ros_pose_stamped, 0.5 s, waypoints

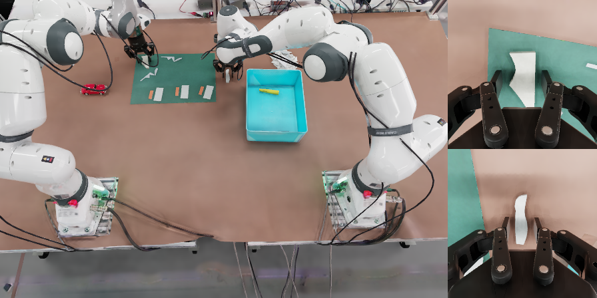R 577 -50 16, 0 1 -100, -1 -100 -1, 37. L 691 365 15, 0 1 -100, 15 -99 0, 53. Camera -305 -22 1028, 43 0 -90, -3 -100 -2
right_pose: {position: {x: 0.5769, y: -0.0499, z: 0.0157}, orientation: {x: -1.000, y: 0.005, z: 0.001, w: 0.003}}
right_gripper: {position: 0.0374}
left_pose: {position: {x: 0.6911, y: 0.3650, z: 0.0152}, orientation: {x: -0.997, y: -0.074, z: -0.002, w: 0.002}}
left_gripper: {position: 0.0530}

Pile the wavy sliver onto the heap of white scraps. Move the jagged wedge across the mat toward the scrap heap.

right_pose: {position: {x: 0.5765, y: -0.0513, z: 0.0136}, orientation: {x: -1.000, y: 0.007, z: 0.003, w: -0.001}}
right_gripper: {position: 0.0004}
left_pose: {position: {x: 0.6881, y: 0.3660, z: 0.0174}, orientation: {x: -0.997, y: -0.075, z: 0.002, w: 0.001}}
left_gripper: {position: 0.0125}
